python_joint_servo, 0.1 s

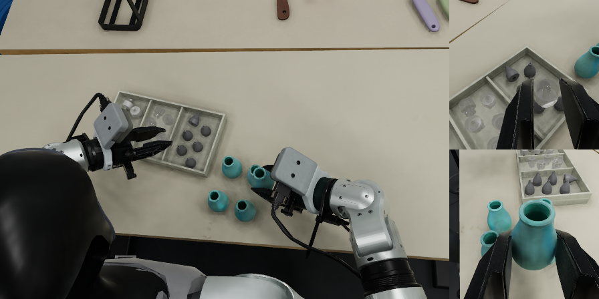R joints 7 -55 -7 -21 37 8 60, 206 -136 83, 33 86 -38, 93 -37 -3, 29. L joints -30 41 -12 -32 -32 52 -32, 282 35 94, 42 -78 -46, -87 -50 4, 19. Camera -8 -203 742, 37 18 -91, 4 -98 -18
right.servo_j([0.125, -0.965, -0.117, -0.360, 0.648, 0.146, 1.046])
right.gripper.move(0.029)
left.servo_j([-0.532, 0.723, -0.205, -0.552, -0.561, 0.909, -0.561])
left.gripper.move(0.019)

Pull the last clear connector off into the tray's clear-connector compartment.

right.servo_j([0.194, -0.891, -0.130, -0.191, 0.573, -0.080, 1.180])
right.gripper.move(0.000)
left.servo_j([-0.365, 0.761, -0.193, -0.397, -0.439, 0.639, -0.615])
left.gripper.move(0.000)
